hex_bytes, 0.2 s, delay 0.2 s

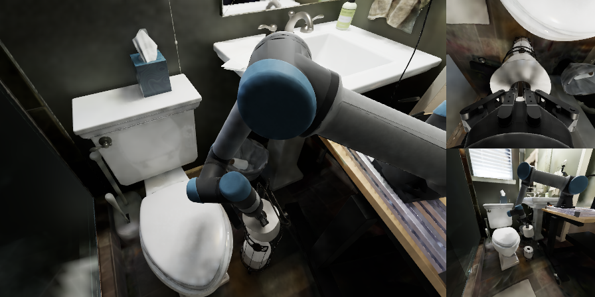R 138 751 378, 38 91 16, -45 4 89, 11. Camera 1275, 0 72 69, 100 0 0

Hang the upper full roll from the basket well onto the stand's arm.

8558067798047DD802872
